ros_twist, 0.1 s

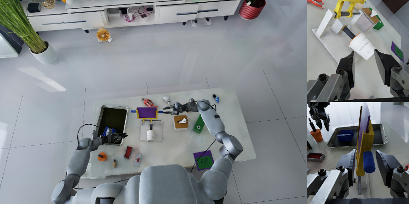R 545 -75 261, 6 94 -34, 99 -11 -12, 32. L 400 230 172, 24 -90 -37, -61 -44 66, 27. Camera 69 29 1474, 42 -2 -91, -7 -100 -1

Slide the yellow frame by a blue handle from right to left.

right_twist: {linear: {x: -0.004, y: -0.051, z: -0.029}, angular: {x: -0.26, y: -0.15, z: -0.01}}
right_gripper: {position: 0.036}
left_twist: {linear: {x: 0.000, y: 0.000, z: 0.000}, angular: {x: 0.00, y: 0.00, z: 0.00}}
left_gripper: {position: 0.027}
